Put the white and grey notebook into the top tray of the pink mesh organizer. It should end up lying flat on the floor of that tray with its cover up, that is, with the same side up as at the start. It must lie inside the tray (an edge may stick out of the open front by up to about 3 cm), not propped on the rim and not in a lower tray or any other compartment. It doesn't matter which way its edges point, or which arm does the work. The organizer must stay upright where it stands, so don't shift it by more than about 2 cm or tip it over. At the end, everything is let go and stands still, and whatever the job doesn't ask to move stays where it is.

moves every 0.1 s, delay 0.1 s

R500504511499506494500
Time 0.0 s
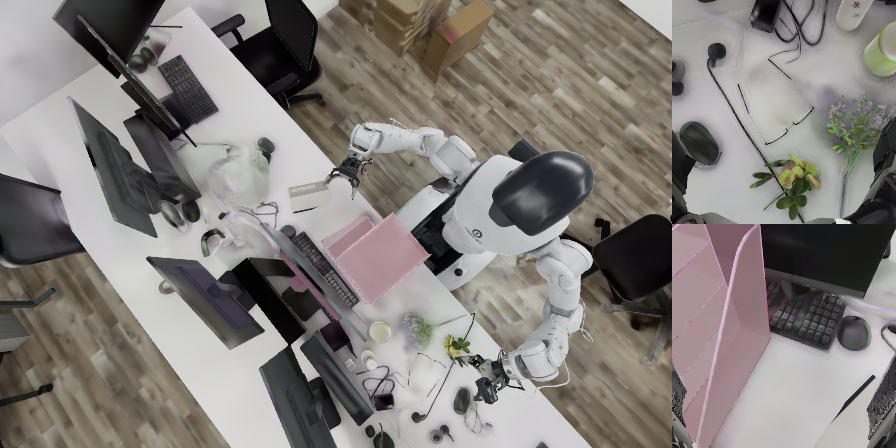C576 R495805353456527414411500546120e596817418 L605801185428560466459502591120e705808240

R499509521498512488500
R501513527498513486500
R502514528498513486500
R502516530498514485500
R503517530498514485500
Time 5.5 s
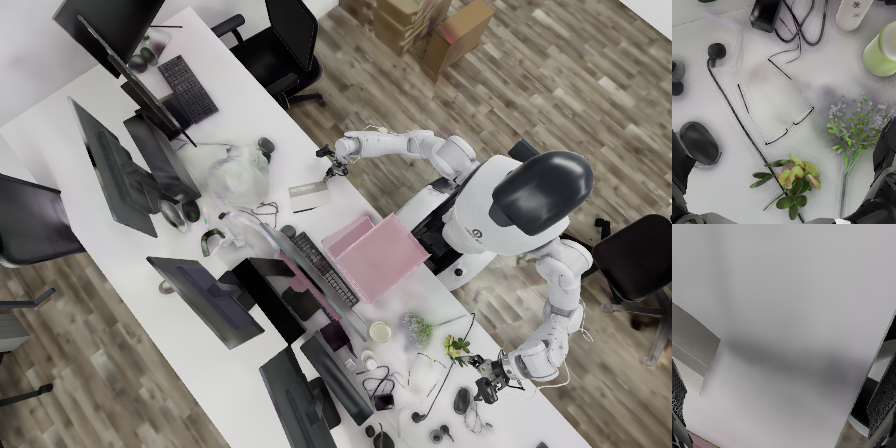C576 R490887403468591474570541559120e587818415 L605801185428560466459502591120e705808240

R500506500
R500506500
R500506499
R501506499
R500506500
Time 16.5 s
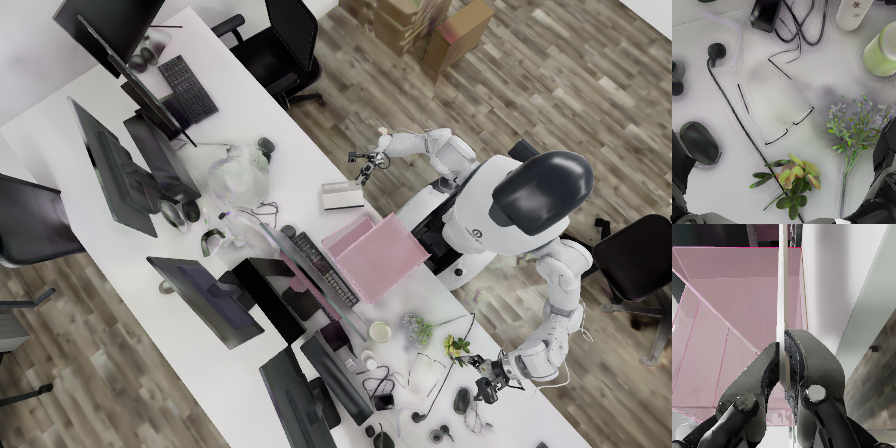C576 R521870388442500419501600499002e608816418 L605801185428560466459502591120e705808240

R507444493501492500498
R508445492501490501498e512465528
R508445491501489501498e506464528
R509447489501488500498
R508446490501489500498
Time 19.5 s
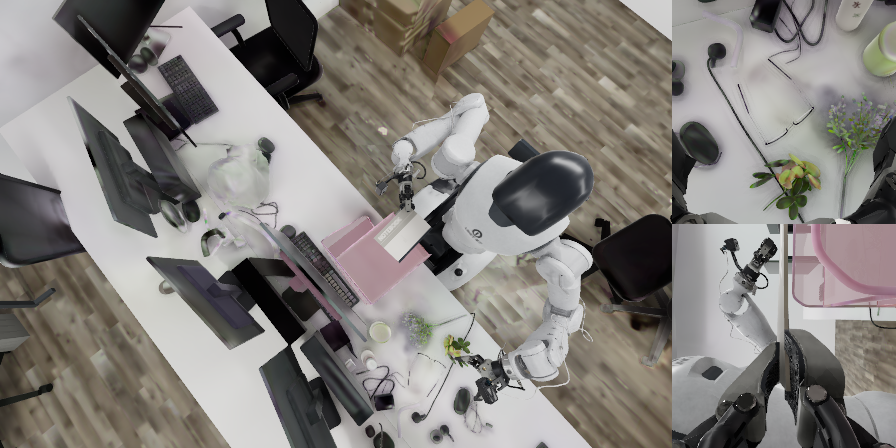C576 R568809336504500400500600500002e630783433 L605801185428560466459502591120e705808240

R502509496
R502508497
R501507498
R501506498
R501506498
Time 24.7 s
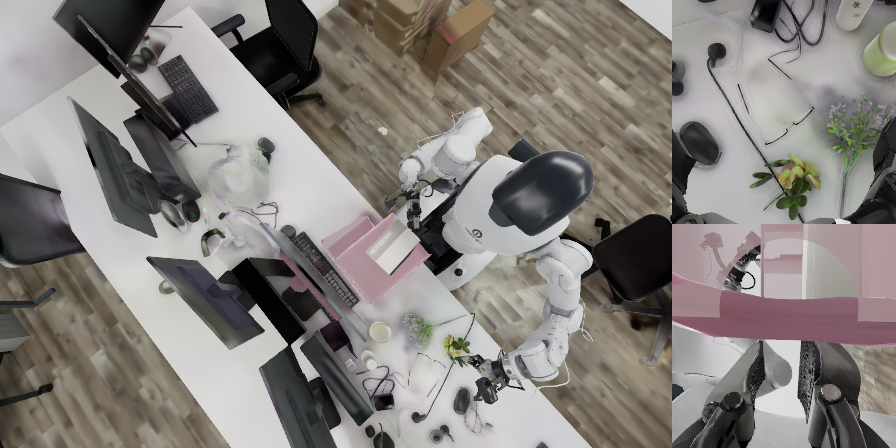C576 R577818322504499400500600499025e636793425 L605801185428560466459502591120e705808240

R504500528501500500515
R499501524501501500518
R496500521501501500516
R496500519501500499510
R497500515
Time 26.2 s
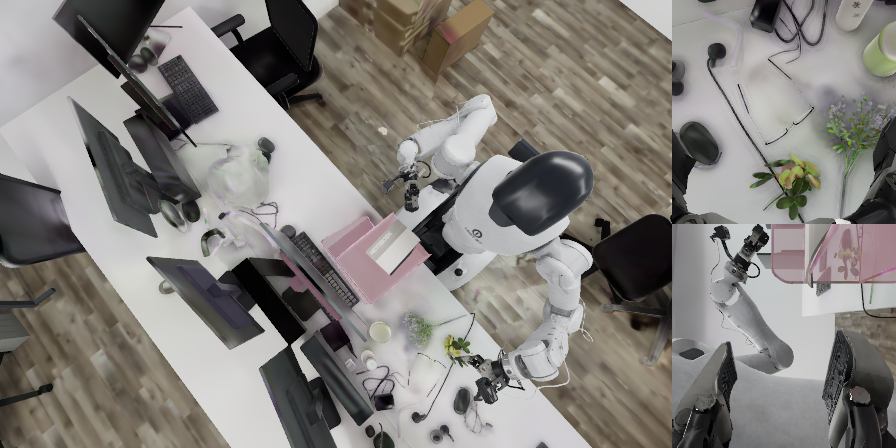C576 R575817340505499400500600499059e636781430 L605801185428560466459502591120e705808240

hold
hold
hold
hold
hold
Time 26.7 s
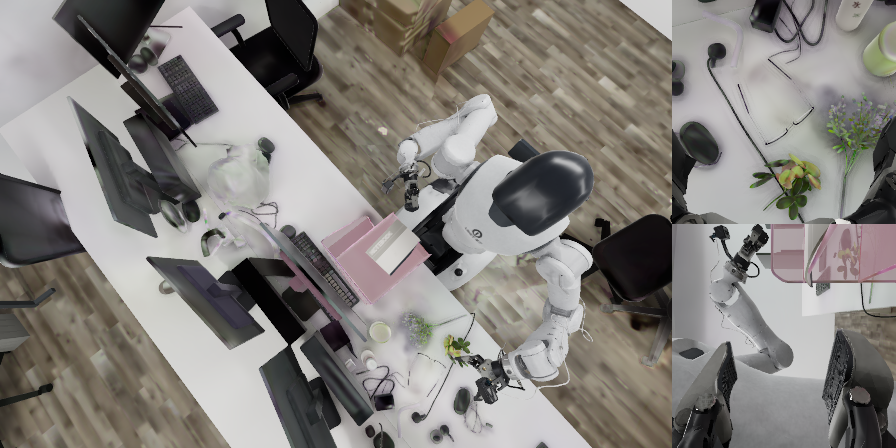C576 R575817341505500400500600500059e636781430 L605801185428560466459502591120e705808240

hold
hold
hold
hold
hold
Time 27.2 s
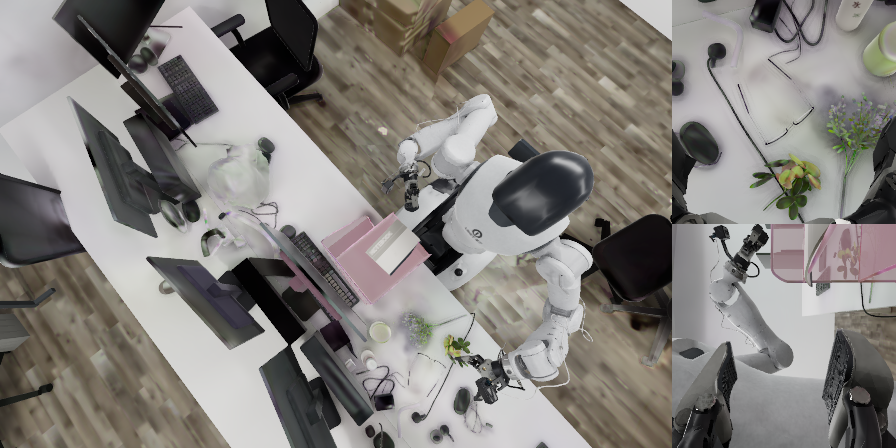C576 R575817341505500400500600500059e636781430 L605801185428560466459502591120e705808240

hold
hold
hold
hold
hold
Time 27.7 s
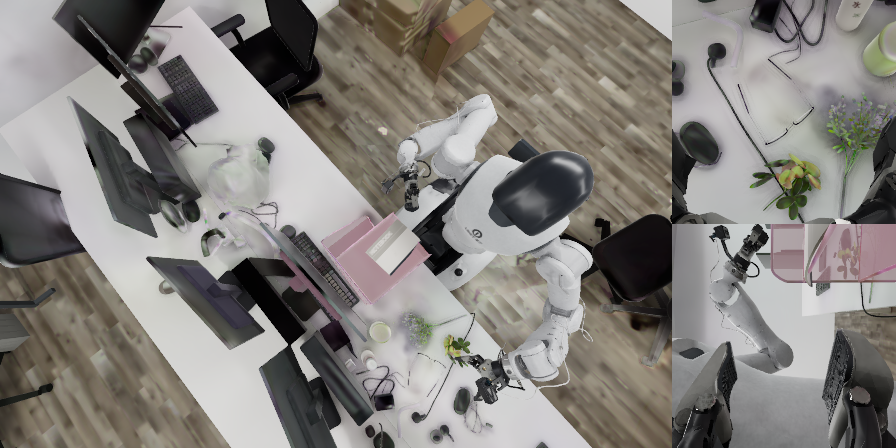C576 R575817341505500400500600500059e636781430 L605801185428560466459502591120e705808240

done
